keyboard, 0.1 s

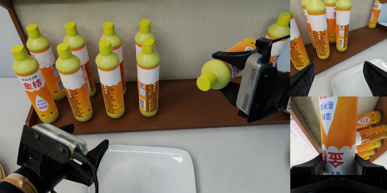R 132 296 350, -69 17 70, -3 96 -27, 45. L -120 391 263, 45 31 84, 88 0 -47, 76. Camera 550, -1 72 69, 100 1 0

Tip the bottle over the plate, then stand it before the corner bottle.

R> d25 f4 w10 k6 e5 j8 x45 L> d10 f3 w8 q2 z2
